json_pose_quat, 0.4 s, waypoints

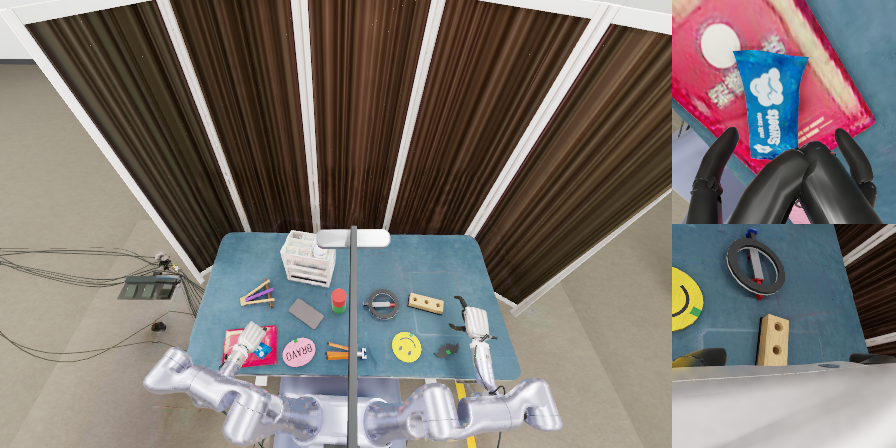R 357 -422 223, 54 55 -64, 82 -16 56, 96, tips -20 76 136, -31 154 143, -31 74 86, -43 74 67, -58 71 57. L 275 364 67, 0 -1 -100, 87 -50 1, 77, tips 26 81 134, 44 143 145, 34 77 77, 47 83 63, 62 81 51. Camera -63 18 1289, 62 2 -79, 3 -100 0
{"right": {"position": [0.357, -0.422, 0.223], "rotation": [0.003, 0.631, 0.649, 0.425], "gripper": 0.096, "thumb": [-0.020, 0.076, 0.136], "index": [-0.031, 0.154, 0.143], "middle": [-0.031, 0.074, 0.086], "ring": [-0.043, 0.074, 0.067], "little": [-0.058, 0.071, 0.057]}, "left": {"position": [0.275, 0.364, 0.067], "rotation": [0.003, 0.865, 0.502, -0.001], "gripper": 0.077, "thumb": [0.026, 0.081, 0.134], "index": [0.044, 0.143, 0.145], "middle": [0.034, 0.077, 0.077], "ring": [0.047, 0.083, 0.063], "little": [0.062, 0.081, 0.051]}}

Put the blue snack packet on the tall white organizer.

{"left": {"position": [0.268, 0.365, 0.060], "rotation": [-0.001, 0.868, 0.497, 0.000], "gripper": 0.083, "index": [0.044, 0.143, 0.146]}}
